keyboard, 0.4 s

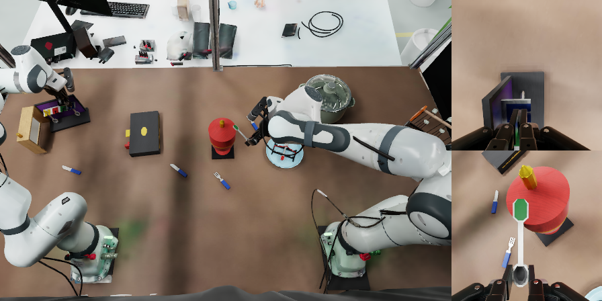R 99 957 505, -49 87 0, 51 29 81, 22. L -781 1075 778, -2 100 2, 33 2 -94, 6. Camera 1208, 0 90 44, 100 0 0

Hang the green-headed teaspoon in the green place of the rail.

R> a62 r66 w37 i15 q21 j11 x22 L> x5
